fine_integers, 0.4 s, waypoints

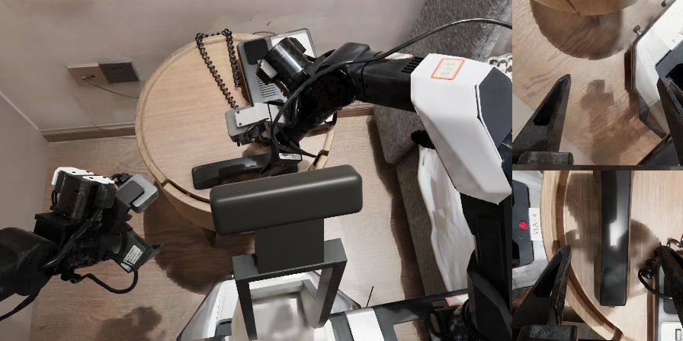R 321 -23 660, 0 48 -88, 100 0 0, 71. L 218 195 643, 28 -32 -90, -76 -65 0, 71. Camera 30 36 1307, 37 -6 -93, -17 -98 0
32089,-2337,65992,-19404,-19444,-5008,7103,21802,19536,64277,26358,-12138,5941,7080

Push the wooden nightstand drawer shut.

32260,-3919,67855,-19425,-19446,-4948,7220,21816,19558,64289,26369,-12137,5961,7215
